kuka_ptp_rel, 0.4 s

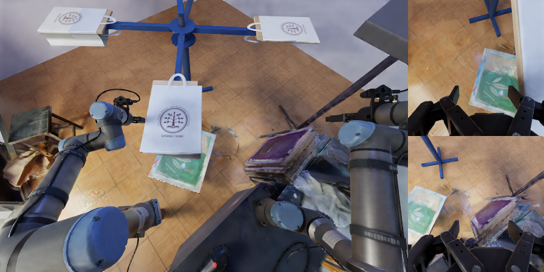R joints -108 -67 -106 -71 99 -18, 377 -611 1087, 45 1 -89, 2 -100 -1, 88. L joints -76 -86 -123 -40 84 16, 525 358 869, 37 -2 -93, -6 -100 0, 87. Camera 70 2 1654, 40 -4 -91, -5 -100 2

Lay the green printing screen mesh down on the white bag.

L: PTP_REL {A1 -1.58, A2 0.17, A3 -0.28, A4 0.21, A5 0.91, A6 -2.51}
L: GRIP(87.6)
